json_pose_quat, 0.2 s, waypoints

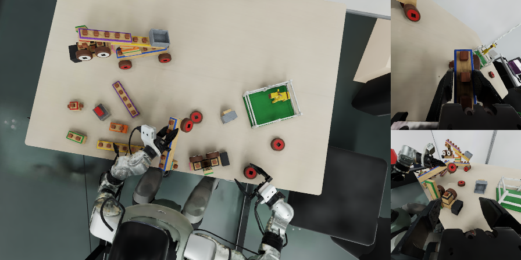R 221 -239 124, 50 84 -20, 85 -53 -7, 71. L 309 40 122, 83 -41 -38, -14 -81 57, 31. Camera 268 -50 935, 7 1 -100, 25 -97 0
{"right": {"position": [0.221, -0.239, 0.124], "rotation": [0.332, -0.688, -0.357, -0.538], "gripper": 0.071}, "left": {"position": [0.309, 0.040, 0.122], "rotation": [0.295, 0.827, 0.083, 0.472], "gripper": 0.031}}

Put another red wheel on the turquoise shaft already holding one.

{"right": {"position": [0.205, -0.272, 0.111], "rotation": [0.298, -0.710, -0.306, -0.560], "gripper": 0.072}, "left": {"gripper": 0.000}}
